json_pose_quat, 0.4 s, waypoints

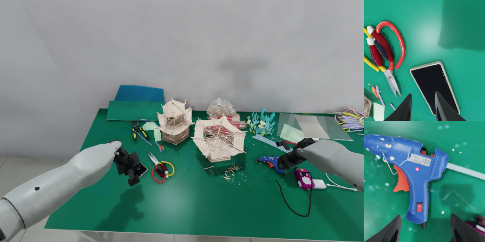R 641 -477 57, 16 6 -99, 36 -93 0, 58. L 581 283 122, 15 -17 -97, -44 87 -22, 27. Base. Camera 159 59 909, 69 0 -73, 0 -100 0
{"right": {"position": [0.641, -0.477, 0.057], "rotation": [0.015, -0.979, -0.183, -0.084], "gripper": 0.058}, "left": {"position": [0.581, 0.283, 0.122], "rotation": [0.052, -0.230, 0.967, -0.099], "gripper": 0.027}, "base": [0.000, 0.000, 0.000]}

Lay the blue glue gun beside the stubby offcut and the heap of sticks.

{"right": {"position": [0.643, -0.467, 0.037], "rotation": [0.015, -0.980, -0.182, -0.083], "gripper": 0.059}, "left": {"position": [0.580, 0.282, 0.123], "rotation": [0.050, -0.229, 0.967, -0.099], "gripper": 0.028}}
